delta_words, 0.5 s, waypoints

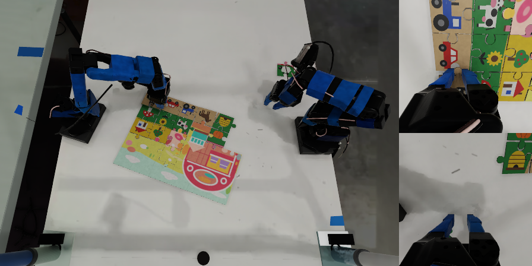R 197 578 317, -17 98 12, -92 -20 35, 17. L -103 619 329, -2 100 -1, -32 -1 -95, 10. Camera 636, 1 93 37, 100 -1 0

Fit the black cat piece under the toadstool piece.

R right 0 tipaway 0 close 1 L down 3 away 3 ccw 1 tipright 2 close 2
